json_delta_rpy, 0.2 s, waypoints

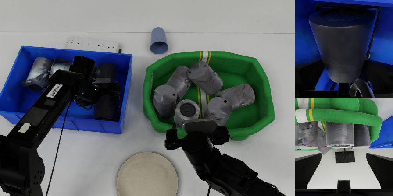R 294 -120 148, 86 12 -50, -10 99 5, 88. L 432 143 52, 28 -37 -88, 6 93 -37, 76. Camera -33 -5 862, 50 1 -86, 1 -100 -1

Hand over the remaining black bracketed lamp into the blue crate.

{"right": {"position": {"x": -2.8, "y": -5.6, "z": -8.9}, "rotation": {"roll": -2.5, "pitch": 0.5, "yaw": -1.1}}, "left": {"position": {"x": -0.7, "y": -2.9, "z": -2.8}, "rotation": {"roll": -1.1, "pitch": -1.1, "yaw": -0.3}, "grip": 0.41}}
